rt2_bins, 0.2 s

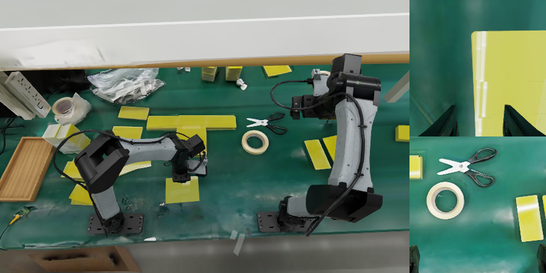R 276 -354 312, 45 2 -89, -1 -100 -3, 98. L 181 71 16, -2 0 -100, -100 -7 2, 38. Camera -168 -30 894, 53 1 -85, -1 -100 -2

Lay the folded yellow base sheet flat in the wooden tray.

0 128 128 128 128 128 128 0 129 127 129 127 126 128 169
